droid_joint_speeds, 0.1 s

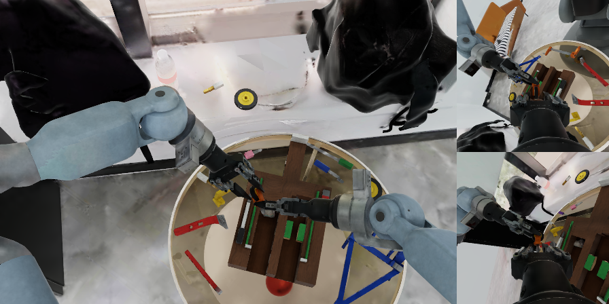R joints -135 -53 81 94 137 -31 -24, 438 67 243, -10 86 -50, 39 -43 -82, 24. L joints -40 -33 79 -94 -23 -32 49, 458 89 242, -4 -70 -71, -55 61 -57, 37. Camera 129 17 1232, 37 15 -92, 39 -92 0

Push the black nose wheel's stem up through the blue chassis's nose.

[0.00, 0.00, 0.00, 0.00, 0.00, 0.00, 0.00, 1.00, 0.01, 0.00, 0.00, 0.00, 0.01, 0.00, -0.01, 0.65]
